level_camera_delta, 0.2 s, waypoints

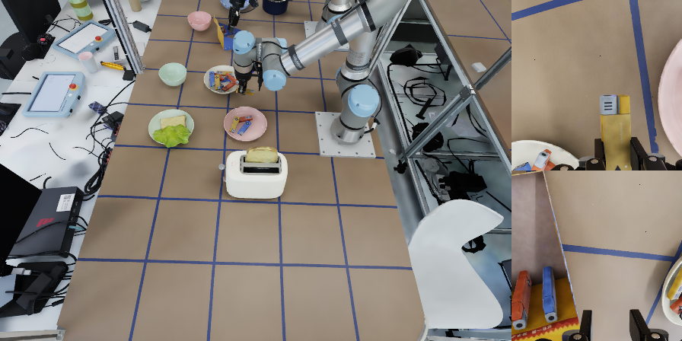R -85 859 1312, -26 92 -30, 22 -25 -94, 34. L -10 906 932, 1 97 23, -14 23 -96, 25. Camera 999, 5 87 49, 100 -5 0

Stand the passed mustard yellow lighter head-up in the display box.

R507493479491503500501 L494494524509474493476
